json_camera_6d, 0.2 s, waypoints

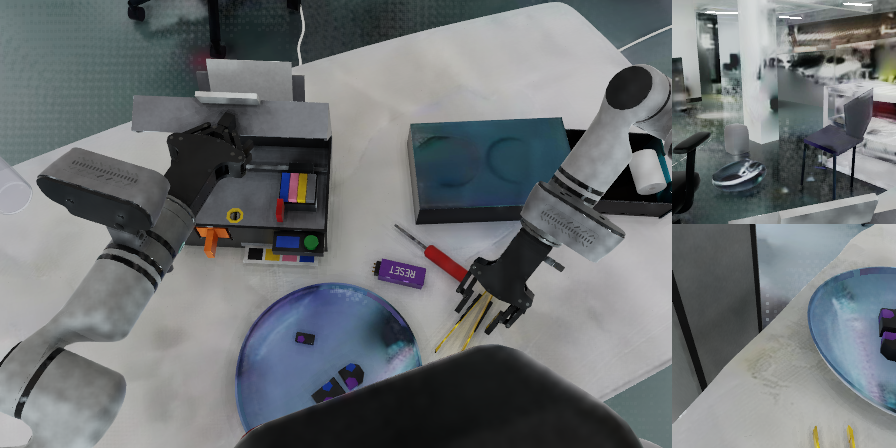R 192 119 680, -44 79 43, -78 -57 26, 42. L -124 -115 579, 30 -75 58, 95 29 -12, 0. Camera 725, 0 -42 -91
{"right": {"position": [0.192, 0.119, 0.680], "rotation": [-0.445, 0.223, -0.867, -0.782, -0.569, 0.255], "gripper": 0.042}, "left": {"position": [-0.124, -0.115, 0.579], "rotation": [0.079, -0.591, -0.803, 0.950, 0.288, -0.119], "gripper": 0.000}}

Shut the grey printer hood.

{"right": {"position": [0.192, 0.119, 0.680], "rotation": [-0.445, 0.222, -0.867, -0.782, -0.569, 0.255], "gripper": 0.043}, "left": {"position": [-0.128, -0.098, 0.584], "rotation": [0.068, -0.587, -0.807, 0.955, 0.272, -0.118], "gripper": 0.000}}
